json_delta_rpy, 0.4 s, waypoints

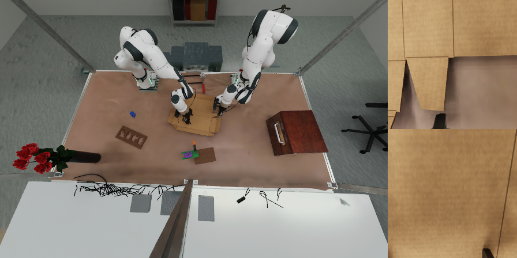R 408 -15 5, 5 30 -95, -98 21 1, 88. L 359 264 26, 10 -9 -99, -97 19 -12, 0. Camera 854 35 1063, -31 -2 -95, -2 100 -1

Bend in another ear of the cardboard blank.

{"right": {"position": {"x": 2.0, "y": -2.0, "z": -12.0}, "rotation": {"roll": 0.4, "pitch": -0.7, "yaw": 1.1}}, "left": {"position": {"x": 0.5, "y": -25.0, "z": 15.0}, "rotation": {"roll": 0.0, "pitch": -0.2, "yaw": -0.1}}}
